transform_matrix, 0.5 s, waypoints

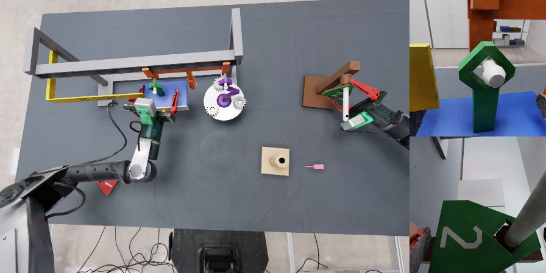R 519 -388 145, 66 75 -3, 5 -1 100, 97. L 517 155 196, 98 -16 -8, -16 -99 0, 94. Camera 304 -8 717, 15 7 -99, -2 -100 -7
right matrix: -0.748 0.054 0.662 0.519 0.663 -0.006 0.749 -0.388 0.044 0.999 -0.031 0.145; gripper: 0.097
left matrix: 0.076 -0.162 0.984 0.517 -0.010 -0.987 -0.162 0.155 0.997 0.002 -0.077 0.196; gripper: 0.094

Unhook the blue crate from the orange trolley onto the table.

right matrix: -0.748 0.053 0.661 0.519 0.662 -0.006 0.750 -0.388 0.044 0.999 -0.031 0.145; gripper: 0.098
left gripper: 0.053
